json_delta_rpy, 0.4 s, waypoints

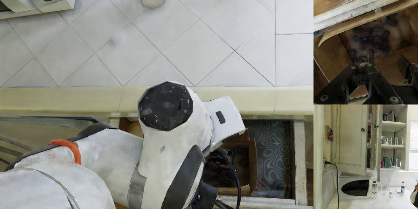R 350 -266 -66, 0 0 -100, 73 69 0, 42. Camera 174 -311 711, 38 11 -92, -35 -90 -26

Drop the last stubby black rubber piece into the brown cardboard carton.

{"arm": {"position": {"x": -0.7, "y": 2.3, "z": 107.9}, "rotation": {"roll": 0.1, "pitch": 0.3, "yaw": 0.1}, "grip": 0.51}}
